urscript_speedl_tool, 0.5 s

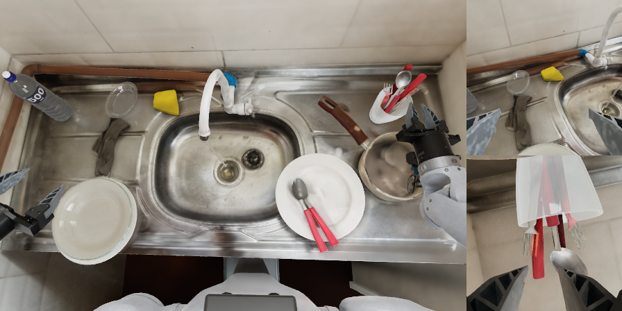R 402 678 293, -3 22 97, -98 -21 2, 27. L -401 552 98, 30 58 76, 93 1 -37, 83. Camera 837, -5 97 26, 100 6 0

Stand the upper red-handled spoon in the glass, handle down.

speedl(in_tool([-0.002, 0.002, 0.000, 0.00, 0.00, 0.00]), a=5) # right
rq_move(173) # right
speedl(in_tool([0.000, 0.000, 0.000, 0.00, 0.00, 0.00]), a=5) # left
rq_move(0) # left
